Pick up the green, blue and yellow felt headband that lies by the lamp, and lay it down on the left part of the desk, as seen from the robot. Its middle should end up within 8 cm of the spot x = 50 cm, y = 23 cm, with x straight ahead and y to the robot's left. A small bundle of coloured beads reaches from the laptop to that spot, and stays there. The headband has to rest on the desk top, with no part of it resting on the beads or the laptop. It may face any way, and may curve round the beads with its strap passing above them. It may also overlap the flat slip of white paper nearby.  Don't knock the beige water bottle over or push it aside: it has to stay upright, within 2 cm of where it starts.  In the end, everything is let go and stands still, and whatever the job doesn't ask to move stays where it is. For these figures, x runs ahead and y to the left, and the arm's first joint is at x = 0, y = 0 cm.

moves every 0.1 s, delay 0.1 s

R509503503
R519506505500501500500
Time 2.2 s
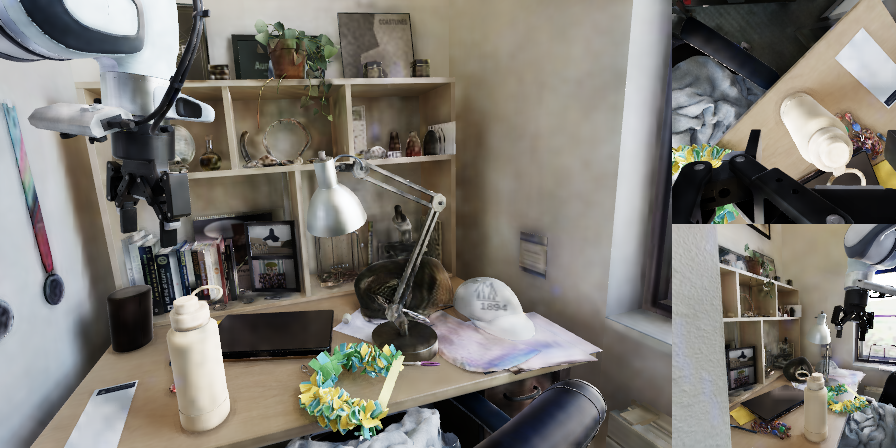C511 R430526364484599505414484549087e395458251

R537514511501505500500
R553520517502508500500
R567529523503515501500
R575536528503521501500
R577542533504529502500
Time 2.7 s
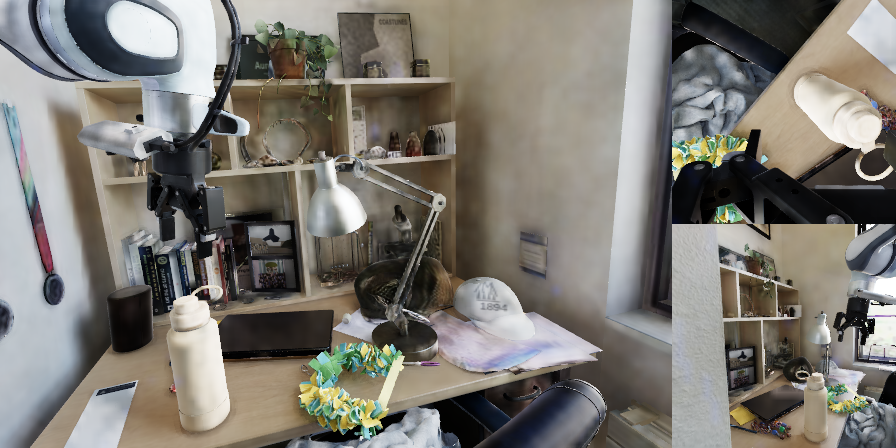C511 R444533369484598510420482557087e398456257

R574545537505535503500
R568546540506538504500
R565547540507540504500
R562549542507541504500
R562552542507541504500
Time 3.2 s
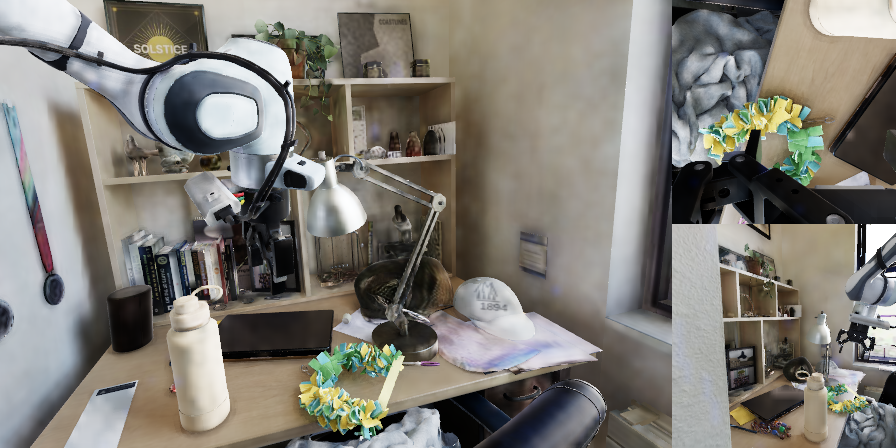C511 R470551382489597523453474584087e407453275

R560556544507538504500
R559559546506535503500
R556562548505527503500
R554565550503521502500
R547565551502513502500
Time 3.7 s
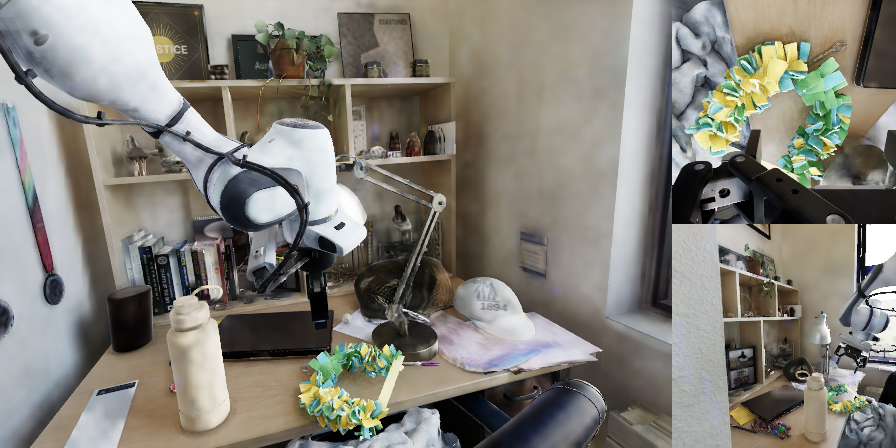C511 R489572396499594534493466594087e420456296

R541564552501508501500
R531555548502504501500
R524547542
R517528530
R512513519
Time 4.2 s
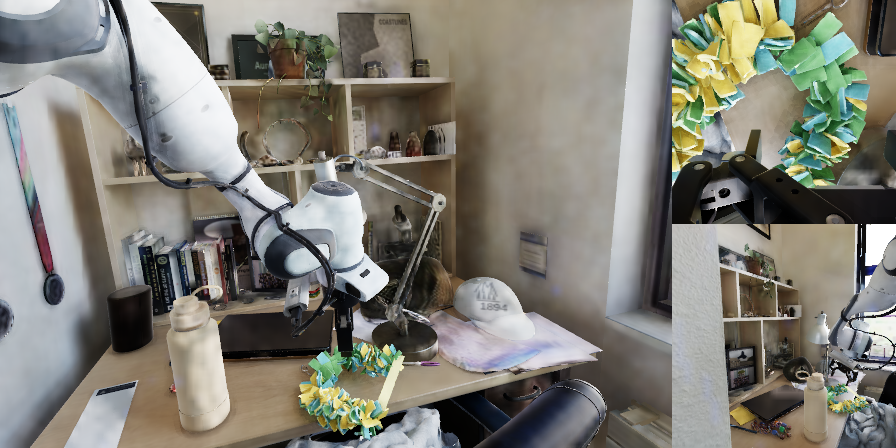C511 R499595410500594534502466594087e433468317

R509501511
R507495507
R505494505
R503495504
R502497503
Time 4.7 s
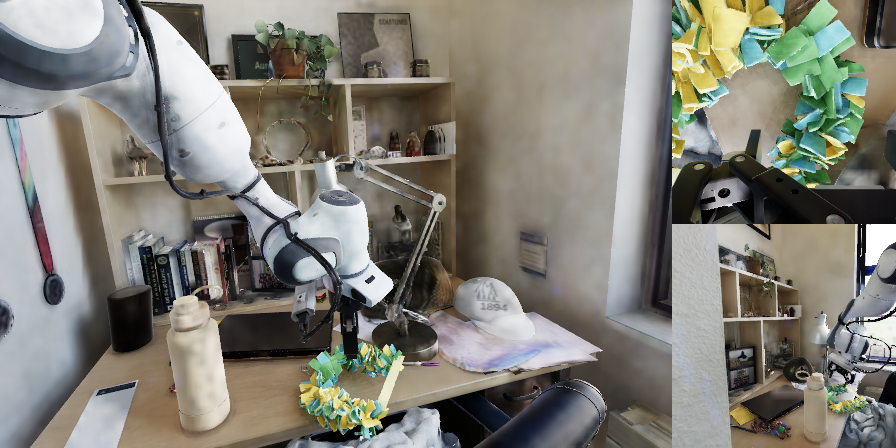C511 R501597413501594535502465594087e435471321

R501498502
hold
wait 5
R499508503
R498516508
R498529515499501500500
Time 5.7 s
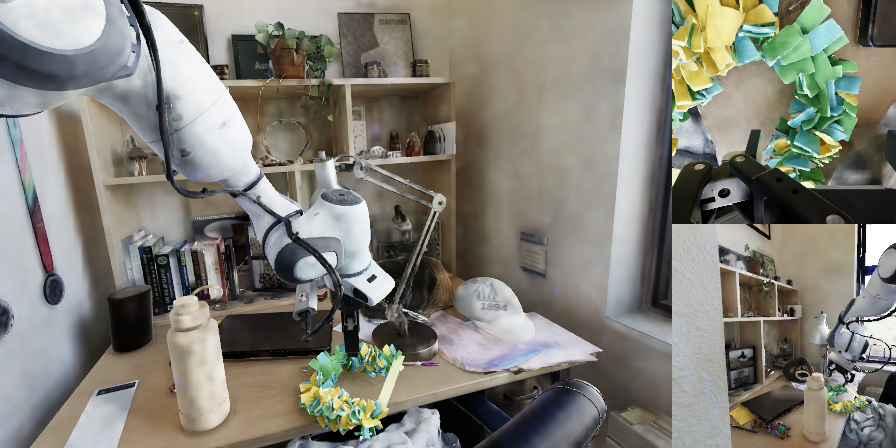C511 R502597414500593536502464593087e436472321

R500539520500502499500
R502545522
R503548523
R505541520
R506532517
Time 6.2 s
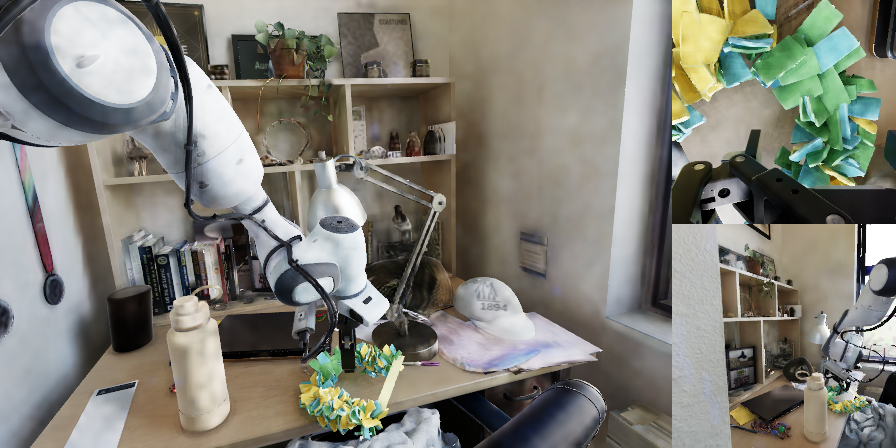C511 R500610419500594535503465593087e439479328

R506524514
R506518512
R505511509500500499460
R504506506500500499460
R503503504500500499460
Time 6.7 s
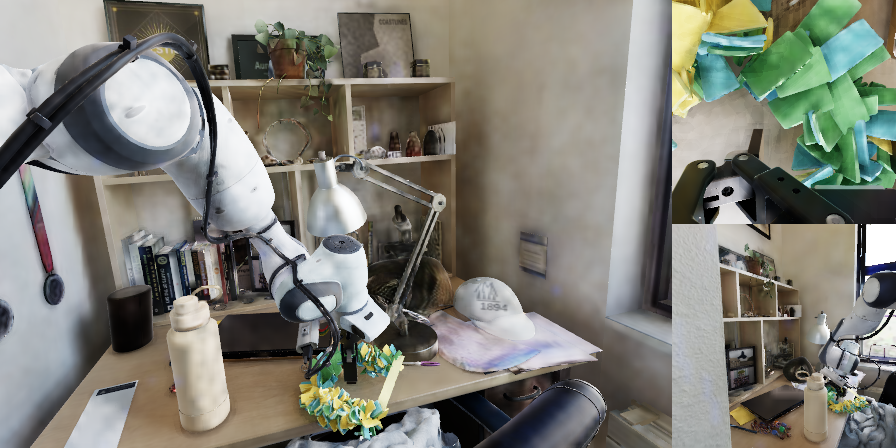C511 R501618423500594535504465593080e442486333

R502501503500500499460
R502501502500500499460
R501501502500500499460
R501501501500500499460
R500502500500500499460
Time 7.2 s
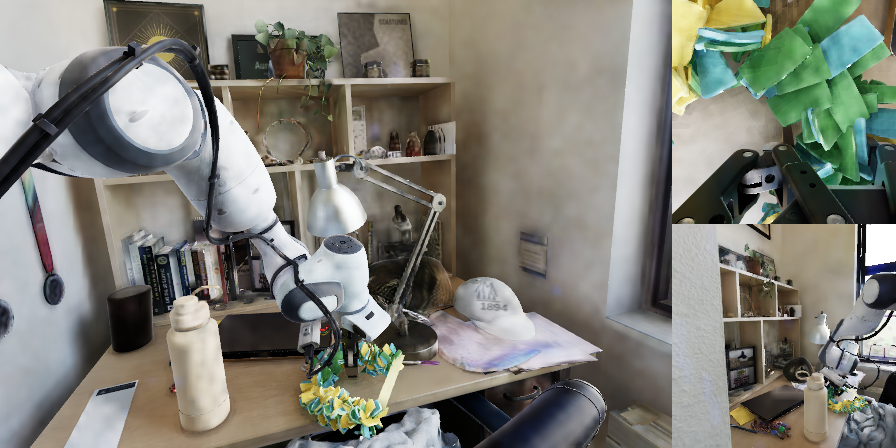C511 R501618424501593536504464593045e442486333

R500502500500500499460
R500502500500500500460
R500502500
R500502500
R500502500
R500502500
R499492497
R499481493
R497465485
R495449477
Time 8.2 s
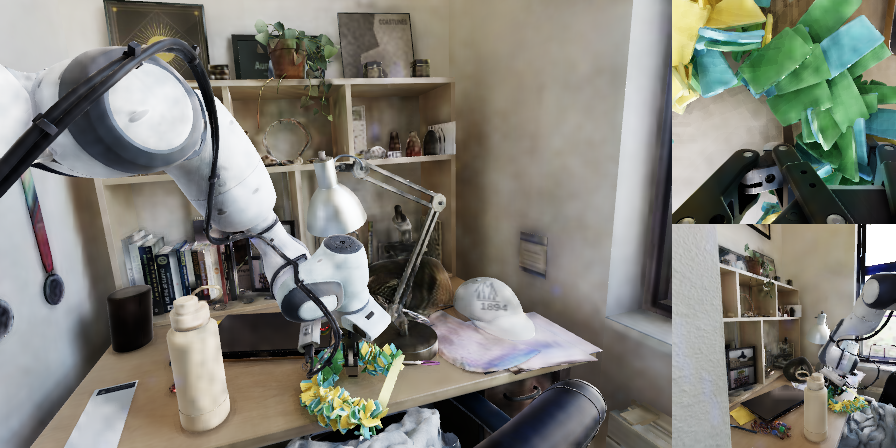C511 R502618424501593536504464593044e442485333

R492440467
R488437460
R486451464498499502490
R485466471497499502490
R486480478497499502490
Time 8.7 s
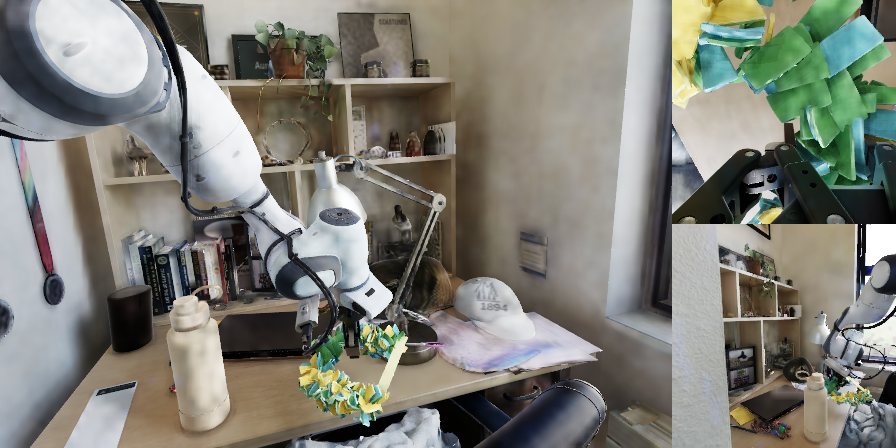C511 R503603419503592538504462592043e438476326

R488489482497499502490
R490491485497499502490
R492490487497500502490
R493489490
R495490494
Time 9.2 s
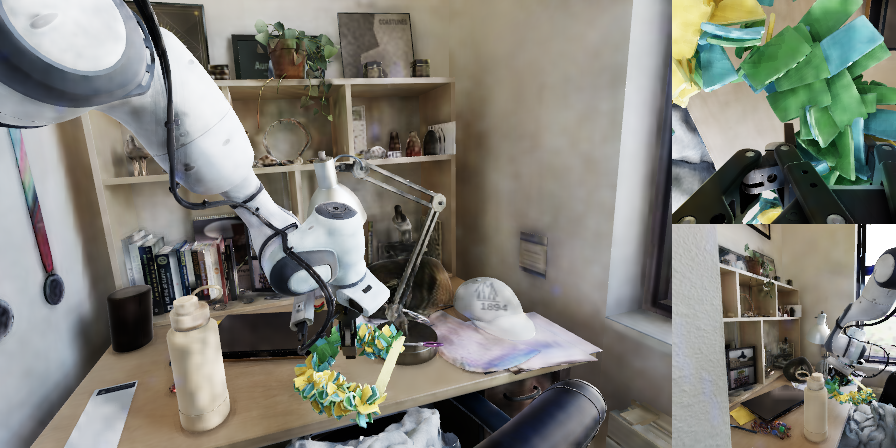C511 R501601415502593536503464593043e436473323

R496493497
R499498499
hold
R501503501
R502503502
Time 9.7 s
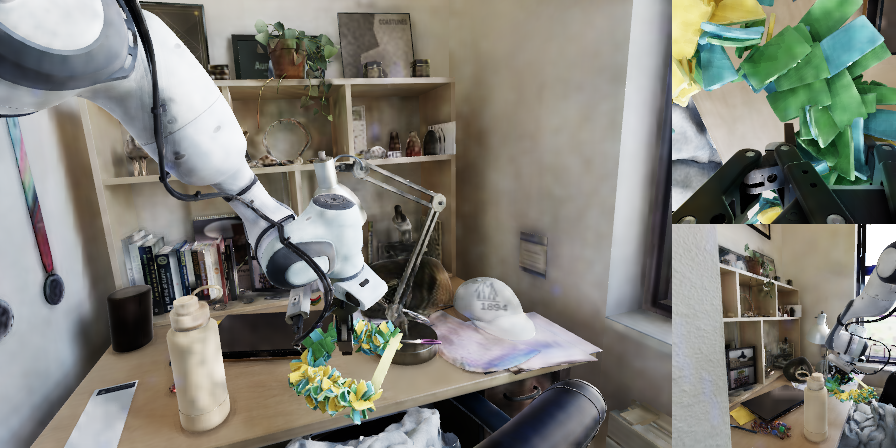C511 R499598413501594535504465594042e435471321

R502503502
R502502502
R502502502
R502502502
R502502502
R502502502
R502501503
R503501503
R503500503
R502500502
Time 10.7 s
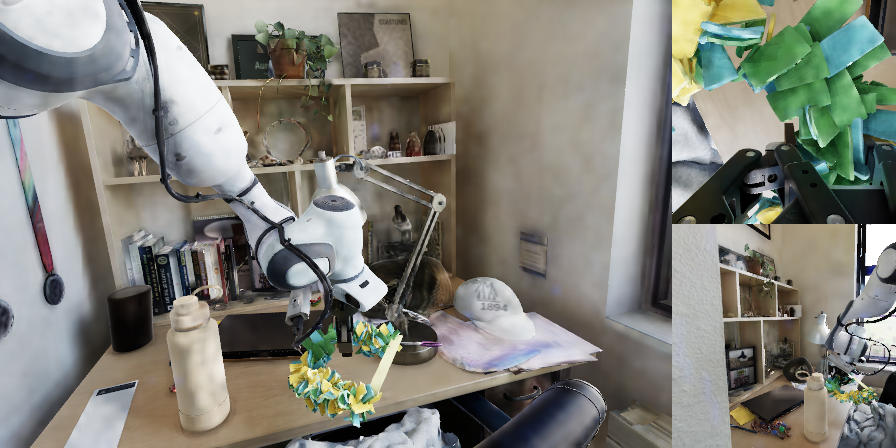C511 R499599413501594535504465594042e435471321

hold
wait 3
R494492497
R487485494
R474468489
R462453483
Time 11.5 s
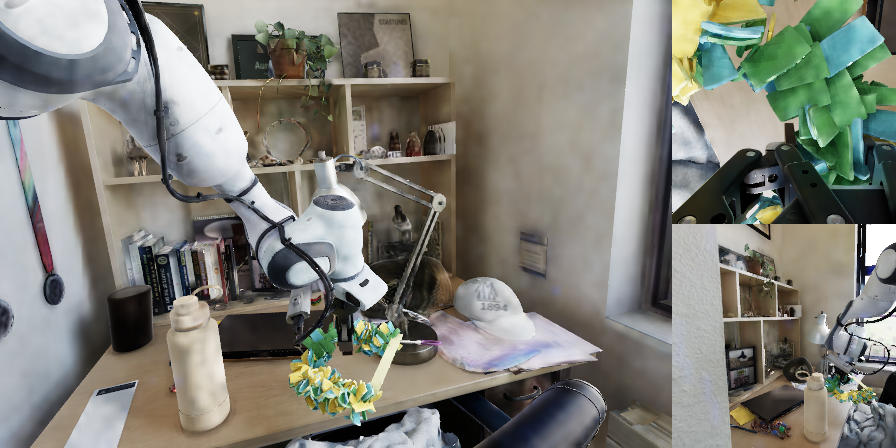C511 R499598414501594535504465594042e434470321

R450437477500499500490
R441428473
R437424471500495502490
R435423471499491503490
R435426475499486503490
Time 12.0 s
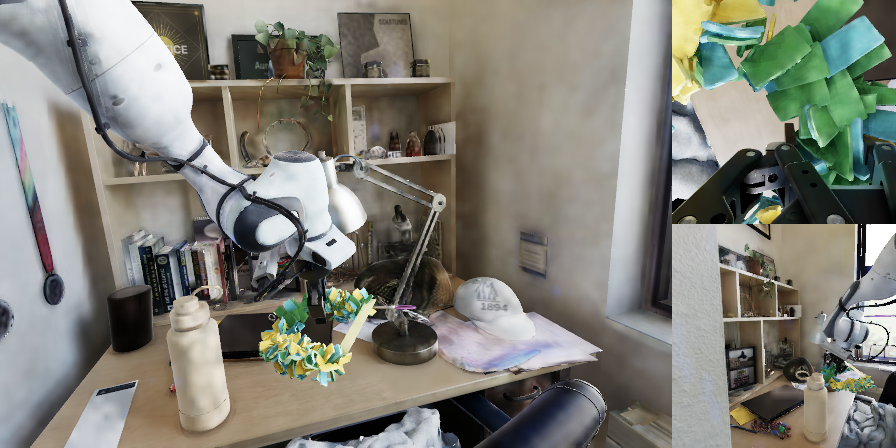C511 R484576413502593536500464593042e423460308

R435429480499482502490
R431437489499477501490
R427444496498473501490
R422454504498468500490
R421460511498465500490
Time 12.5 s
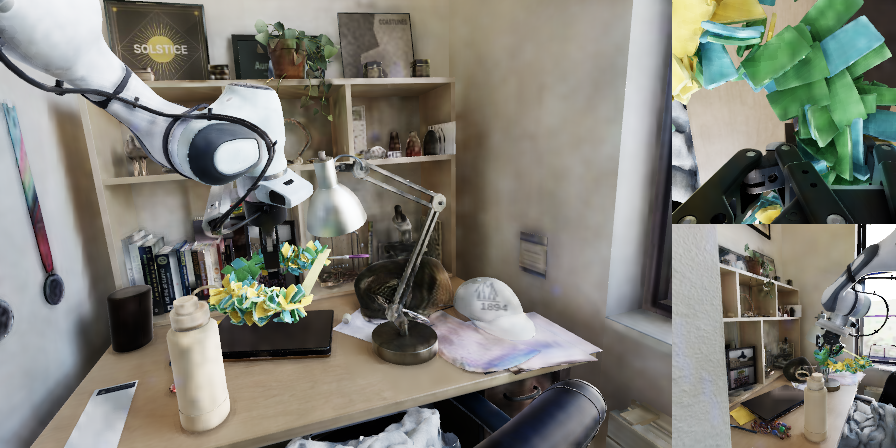C511 R461551411492594534477465591042e413454290

R421469516498462500490
R422475519498461500490
R422482521498460500490
R421486524499460501490
R420493526498459501490
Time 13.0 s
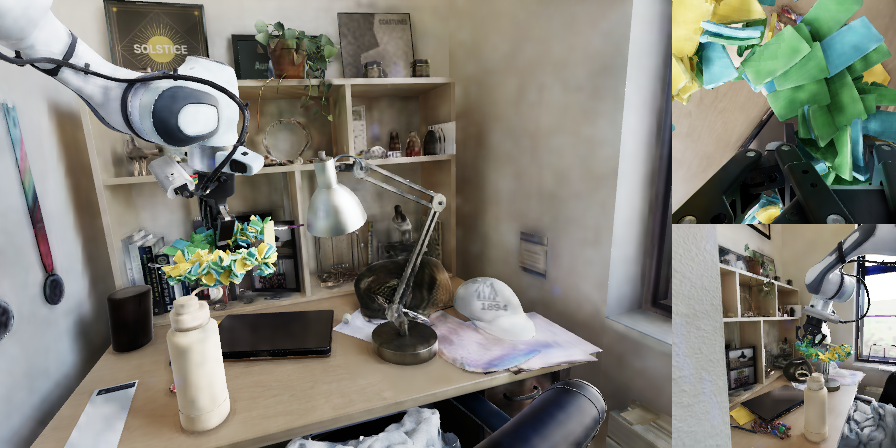C511 R434541416480595526442468575042e410453288

R419497528498459502490
R417502528498461502490
R417505528498462503490
R417511525498465503490
R417516523498467503490
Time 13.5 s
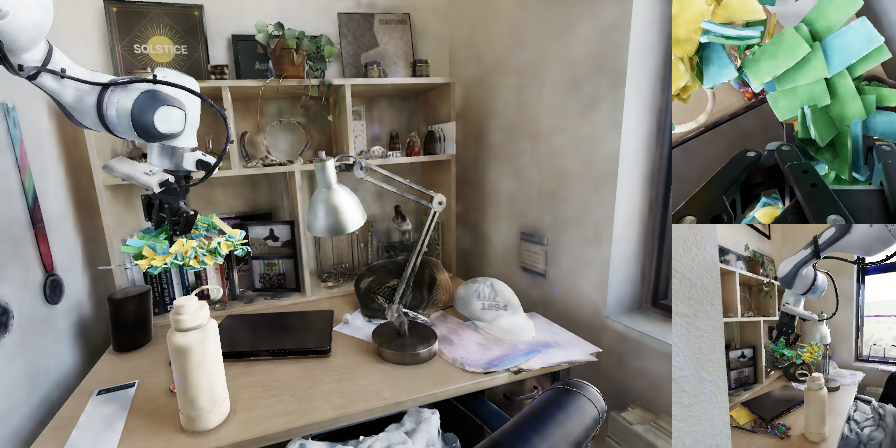C511 R404540425472595512413470539042e408455299

R421526517498471502490
R424534511499474502490
R437547499499480501490
R448557490500485501490
R465565479501490501490
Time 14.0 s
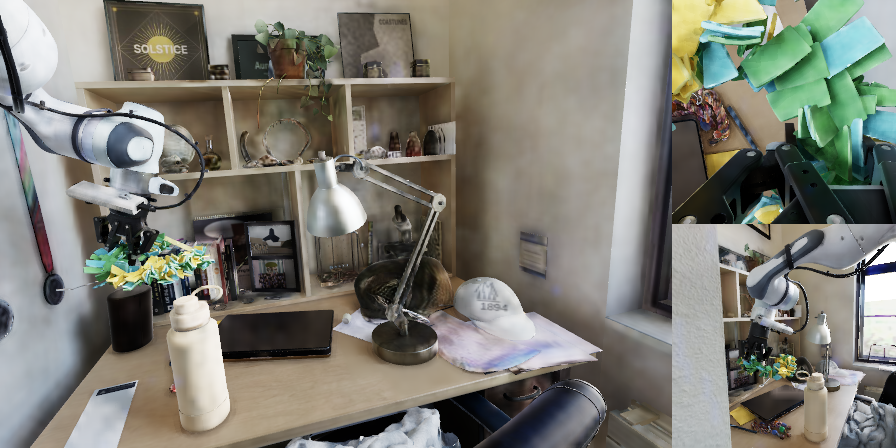C511 R371552429468595498405469507042e405460314

R478571469501494500490
R490573461501496501490
R497573457501498501490
R502571458
R505569460
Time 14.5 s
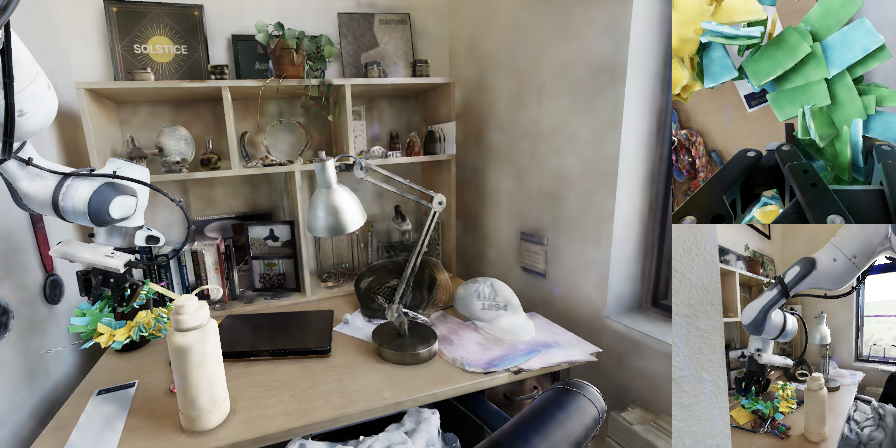C511 R365581419470595495405470502042e403463318

R503560471502499502490
R500551481502499502490
R498531491502499502490
R496515496502499502490
R495503498502499503490
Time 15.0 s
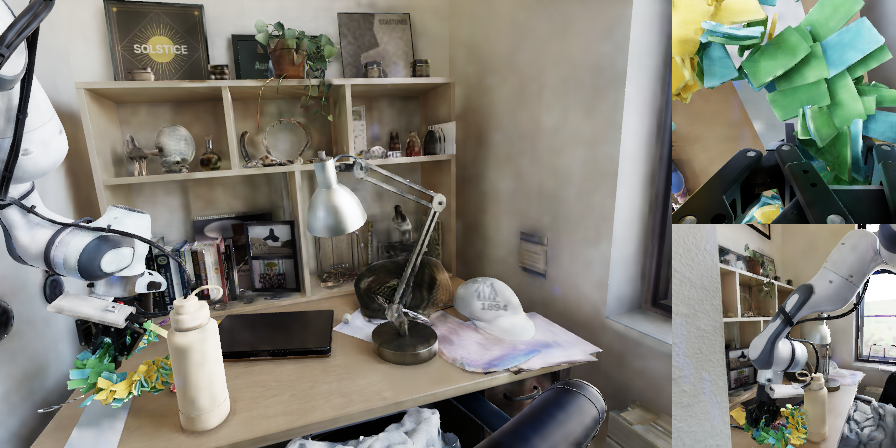C511 R367602411470595495404470502041e403466323

R495497498502499503490
R496496498502499503490
R496496498
R498496497
R500497497
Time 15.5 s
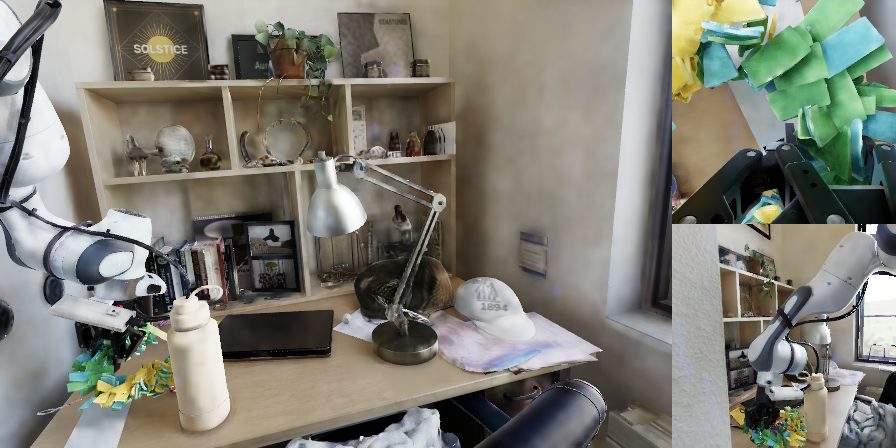C511 R366603412469595496405469501041e403466324

R501498496
R501498497
R501498497
R500498498
hold
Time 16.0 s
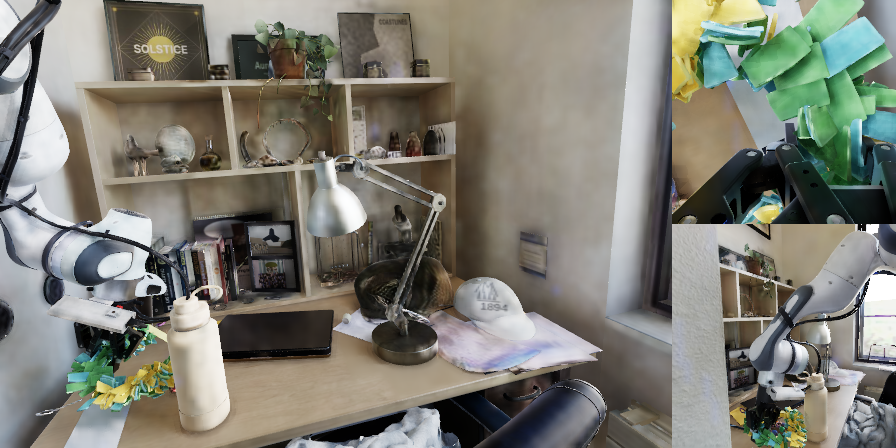C511 R366602411468595497405468500041e403466323

hold
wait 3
R505507498499500499490
R510513495499500498490
R513521494499499496490
R514528494499499495490
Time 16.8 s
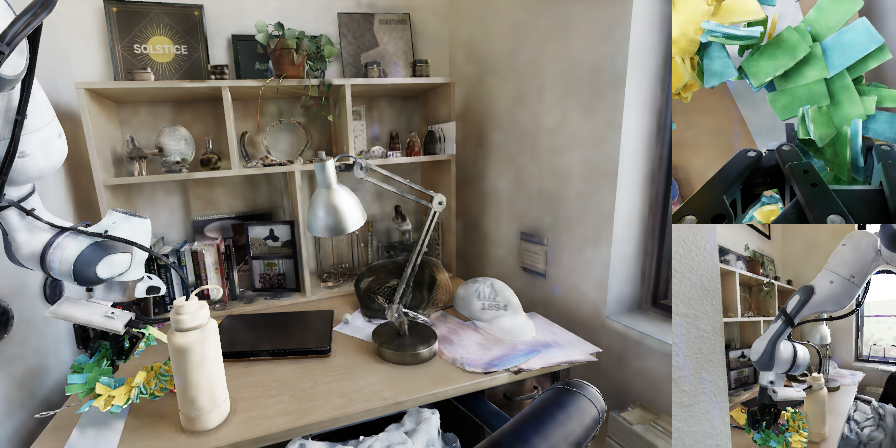C511 R367603409468595496405468501041e403466323

R512532497499498495490
R509534500499498496490
R506531502499499497490
R504528504
R503525505
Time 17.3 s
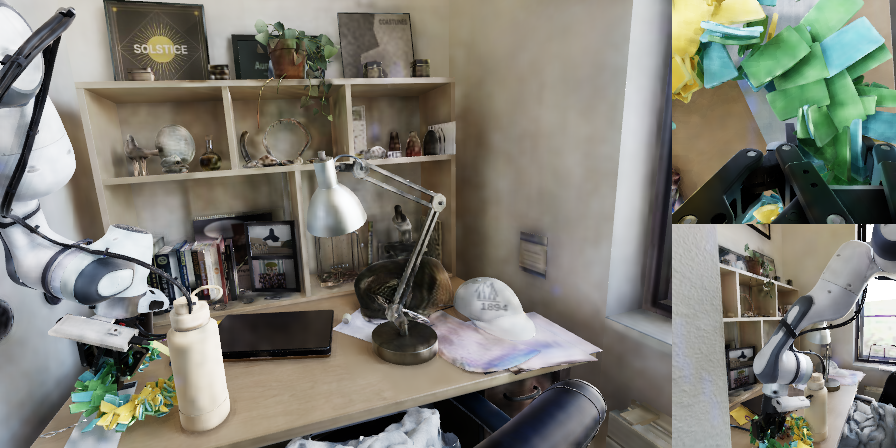C511 R370611407471596496404471501041e404468326

R503524505
R502519505
R501516505
R501516504
R501516504499497499490
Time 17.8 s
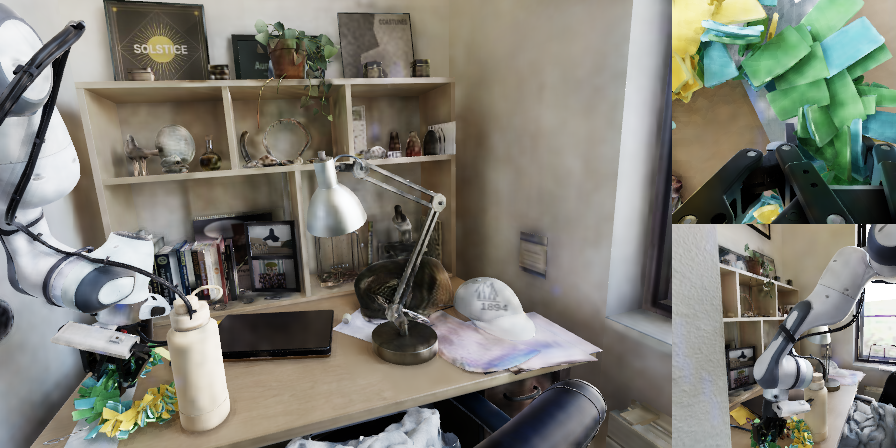C511 R370614407471596497404471502041e404470328

R501516504499497499490
R501515504
R501514504
R501512503
R501511502
R501510501
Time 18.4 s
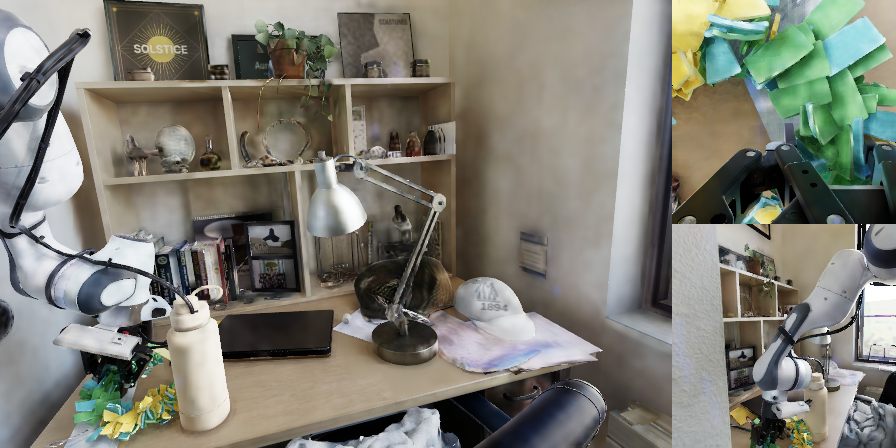C511 R370616408472596496404472500042e404471329

R501510501
R501510500
R501510500
R501510500
R501509500
R501509500
R501509500
R501509500
R501509500
R500502501499500500490
R499495501500501500490
R498493506499505500490
R496491511499509500490
R495491519499516501490
R494492526498521501490
R495494530498525501490
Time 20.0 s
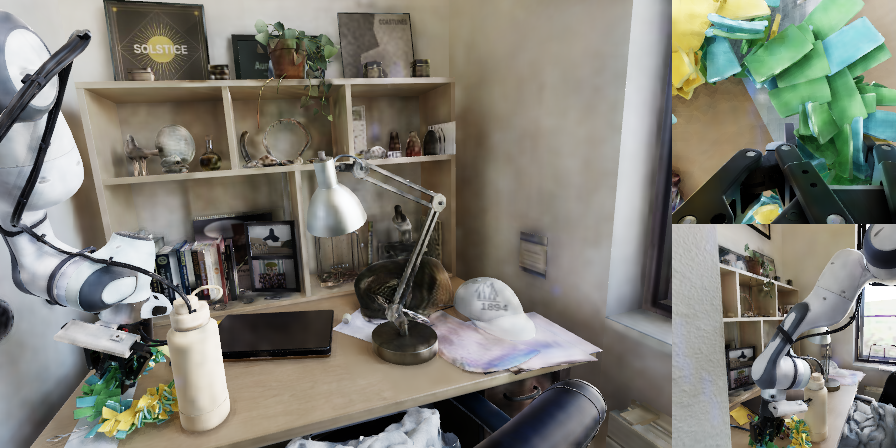C511 R370614411471596498404471508042e403471330

R496496532498526501490
R497499529498523501490
R497501526498520501490
R497505519499515501490
R497508513499511501490
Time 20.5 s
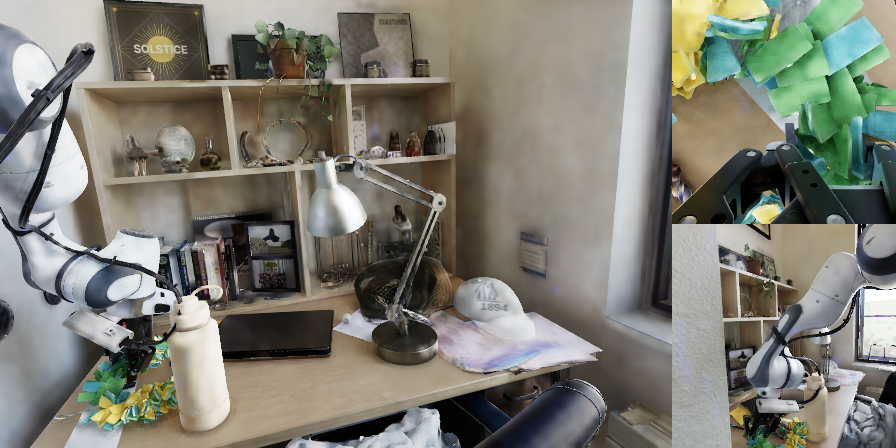C511 R370614420471596504410471532041e402473333

R497511508499507501490
R496514504499505501490
R496514502499504501490
R496513501499503501490
R496512500498503501490
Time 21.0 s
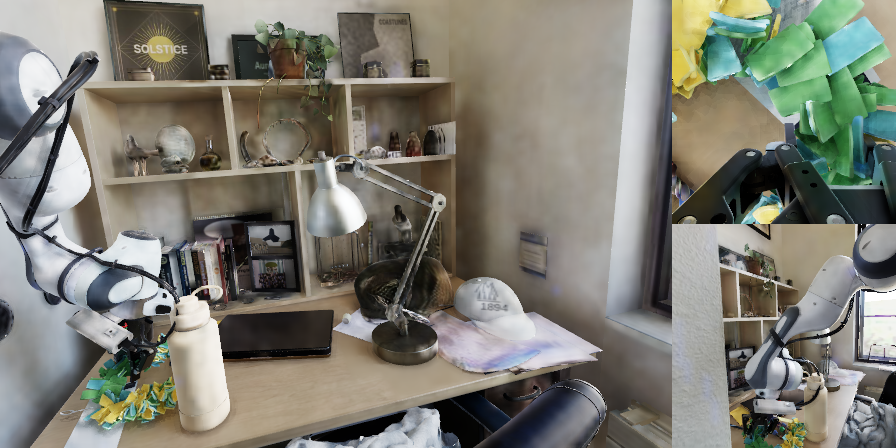C511 R370615423471595507412471537042e402475334

R496511500498503501490
R496511499498503501490
R496511499498503501490
R496511499498503501490
R496511499498503501490
R496510499498502501490
R496510499498502501490
R496510499498502501490
R496510499498502501490
R496510499498502501490
R497503500499502501490
R498496501500501500490
R497495504499505500490
R496494507499509500490
R497495509498514501490
R498496510497518501490
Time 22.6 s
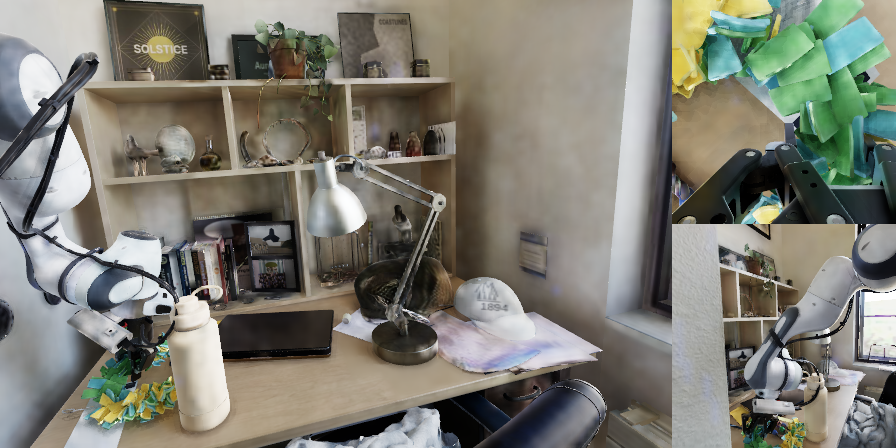C511 R370615424471596508413471540042e401475334

R501498509497519501490
R504500509498519501490
R504502507499514501490
R503504505499510501490
R501505504499506501490
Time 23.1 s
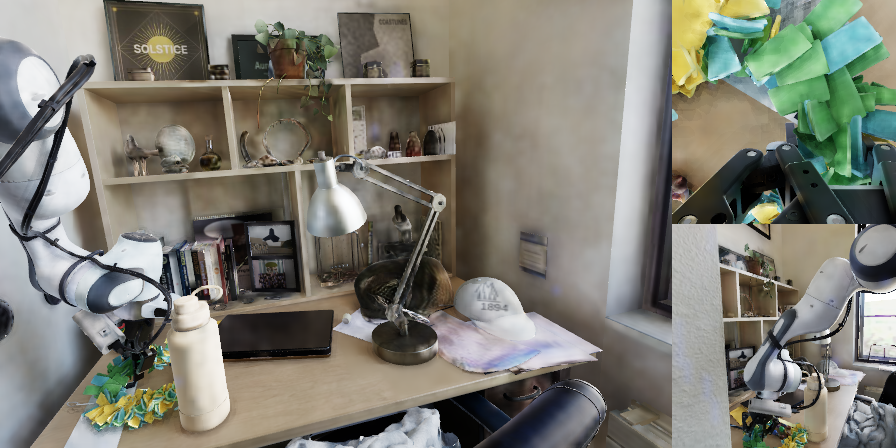C511 R371616426472596510422471555041e400476335

R500507502499505501490
R499507502499504501490
R499507501499504501490
R499506501499504501490
R499506501499504501490
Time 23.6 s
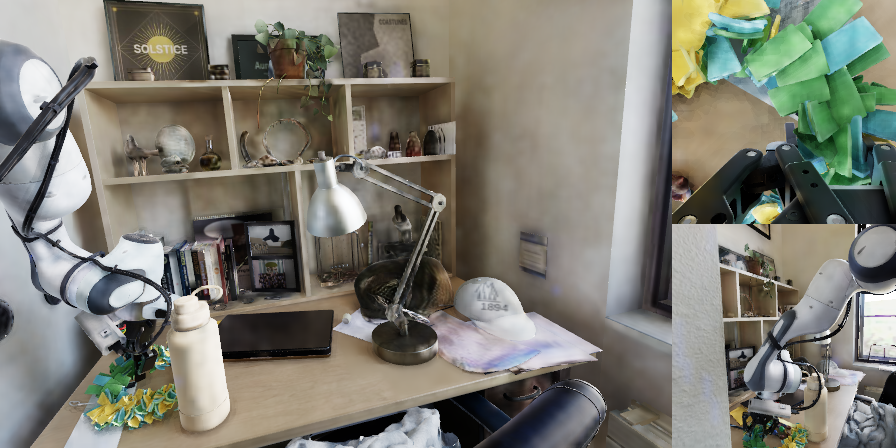C511 R372617426472595511423471557041e400476335

R498506501499503500490
R498506501499503500490
R498505500
R498504500
R498503499
R498503499
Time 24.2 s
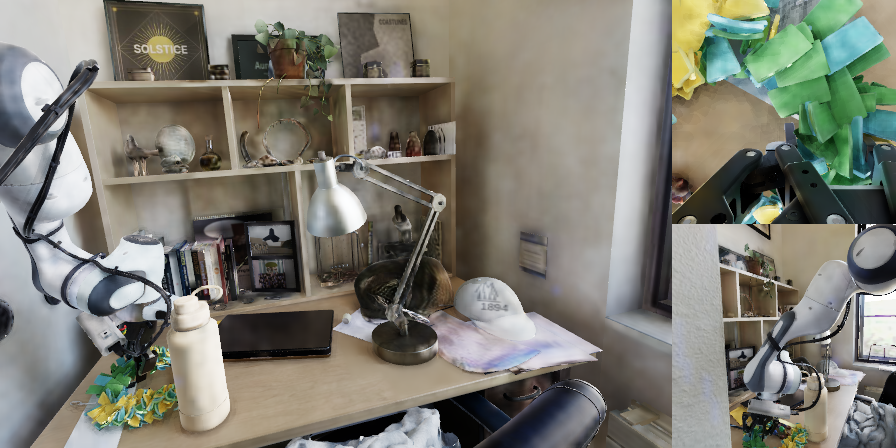C511 R372618427473596511424471558042e400477336

R498503499
R498503499
R498503499
R498503499
R498502499
R498502499
R498502499
R498502499
R498502499
R498502499500501501539
R498502499500501501539
R498502499500501501539
R498498501500500500531
R498493503501499500522
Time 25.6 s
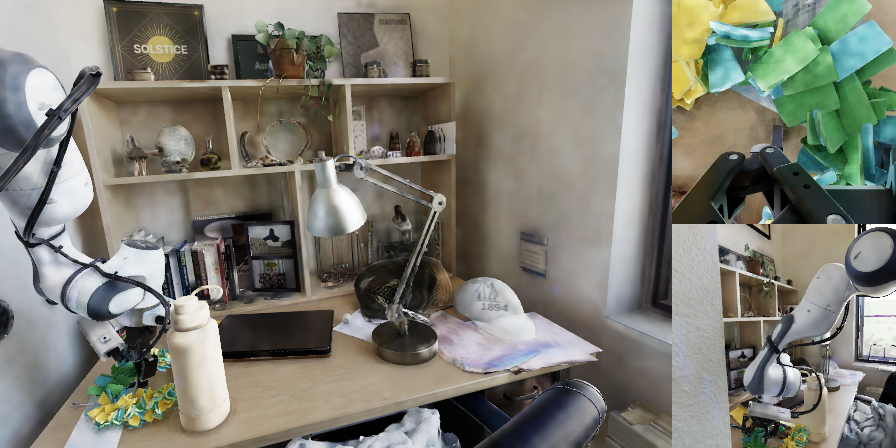C511 R372620426472596510425472560063e400478337

R498490504501499500513
R500491502
R501493499
R501495497
R501496496
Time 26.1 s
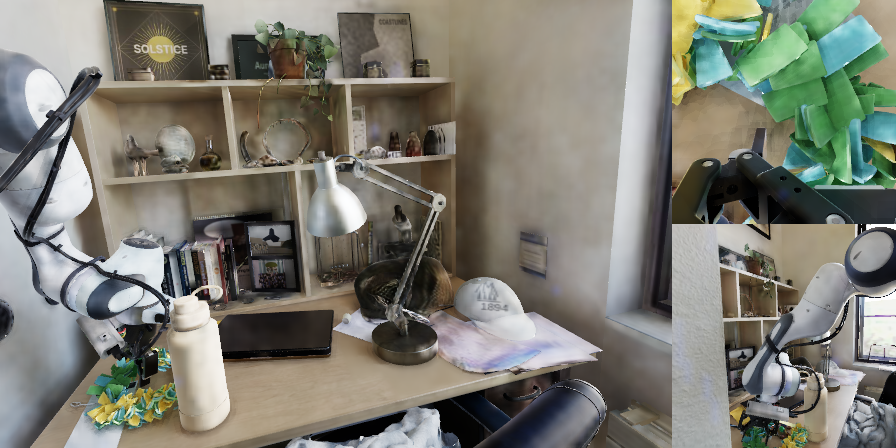C511 R371619427472595512425471559081e399478337

R501498496
R501499495
R501500494
R501500495
R502492496
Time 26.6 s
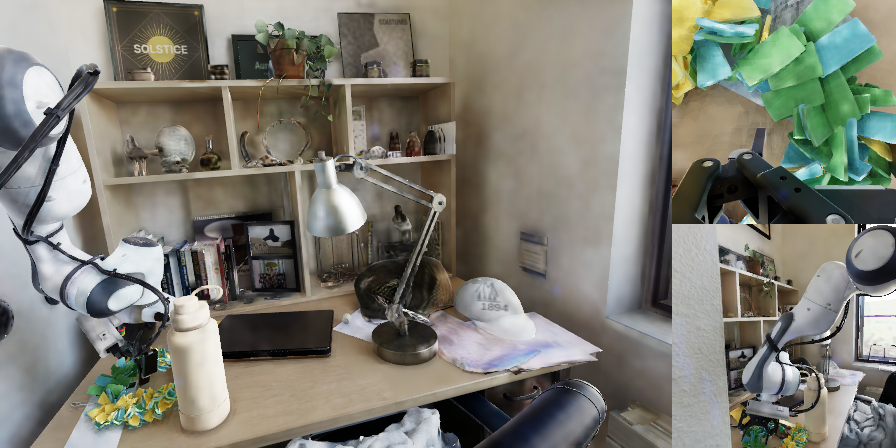C511 R371618427472595511425471559081e399477336

R503484498
R505469497
R508457496
R511445492498501497500
R513438489497501494500
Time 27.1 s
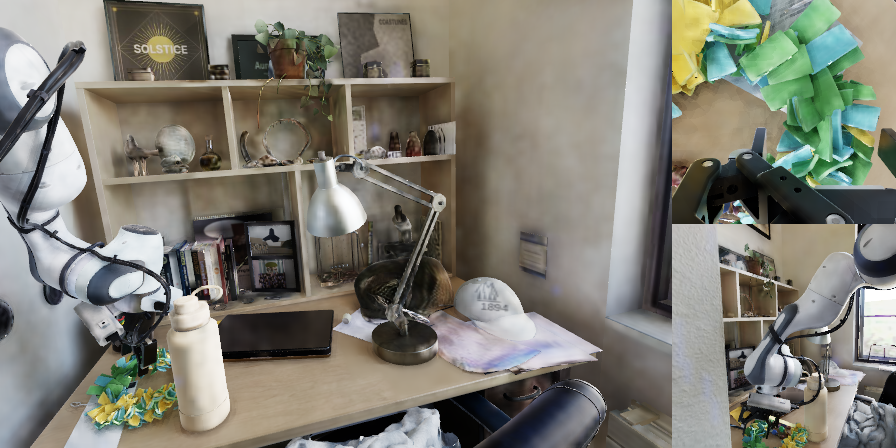C511 R372610426472595510424471558081e400473331

R514436484495501490500
R514437481495501488500
R512446481496501490500
R512455483497501493500
R508473489498502496500
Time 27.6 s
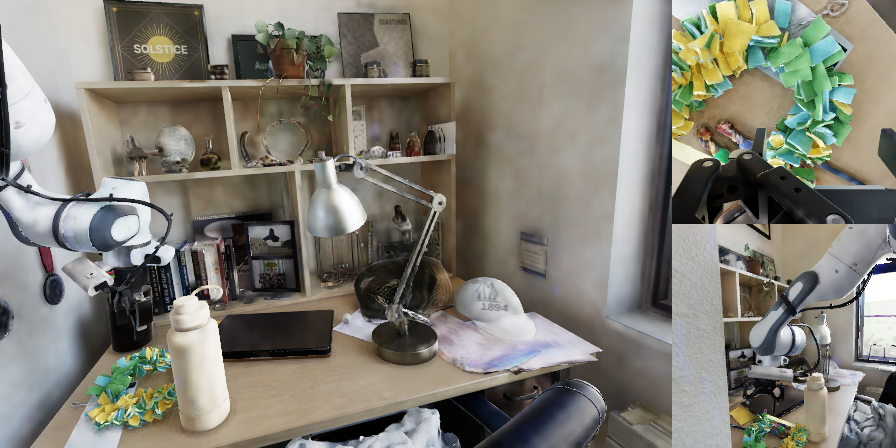C511 R378587421483598505420484558081e400463317

R506488494
R502499499
R500503502
R499503503
R498502505
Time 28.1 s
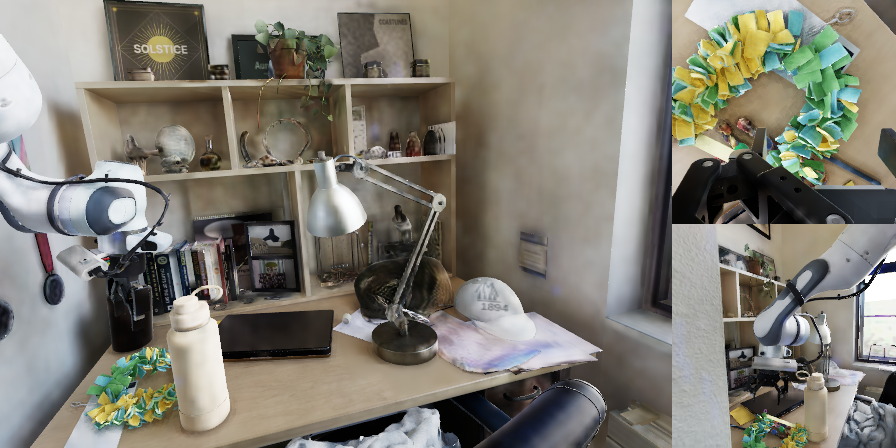C511 R380581418486599503421487559081e401460312

R498502505
R499502505
R500502505
R500502505
R500502505
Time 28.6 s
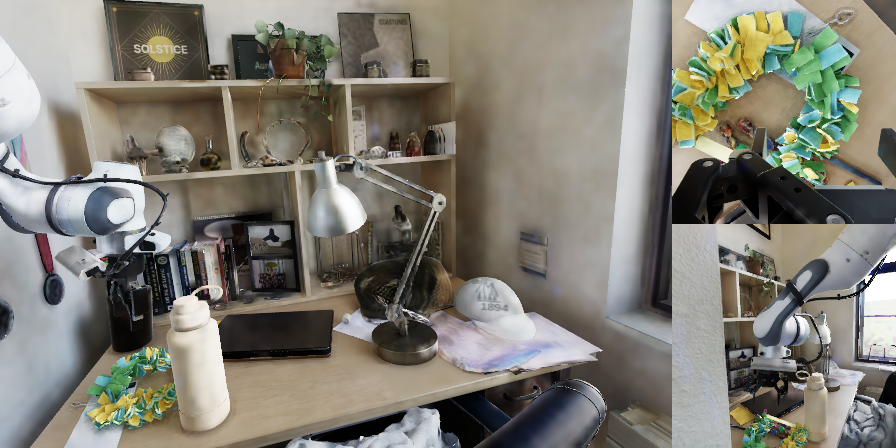C511 R380582418486599503421487560081e401460312

R499501505
R499501505
R500501503
R500500502
hold
